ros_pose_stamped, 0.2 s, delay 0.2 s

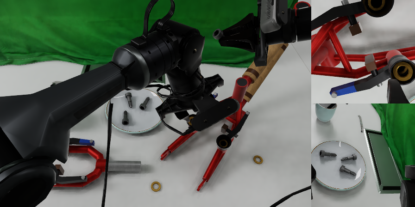R 456 -121 278, 36 81 -46, 90 -17 40, 12. L 355 -62 145, 20 -29 -94, -37 86 -34, 33. Camera 33 40 536, 67 -3 -75, 0 -100 3
right_pose: {position: {x: 0.4558, y: -0.1209, z: 0.2780}, orientation: {x: -0.590, y: -0.619, z: -0.489, w: 0.173}}
right_gripper: {position: 0.0115}
left_pose: {position: {x: 0.3555, y: -0.0618, z: 0.1451}, orientation: {x: -0.204, y: 0.963, z: -0.163, w: 0.069}}
left_gripper: {position: 0.0325}

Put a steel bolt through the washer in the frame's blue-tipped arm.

right_pose: {position: {x: 0.4558, y: -0.1209, z: 0.2779}, orientation: {x: -0.591, y: -0.618, z: -0.488, w: 0.174}}
right_gripper: {position: 0.0000}
left_pose: {position: {x: 0.3566, y: -0.0611, z: 0.1463}, orientation: {x: -0.204, y: 0.962, z: -0.165, w: 0.072}}
left_gripper: {position: 0.0313}
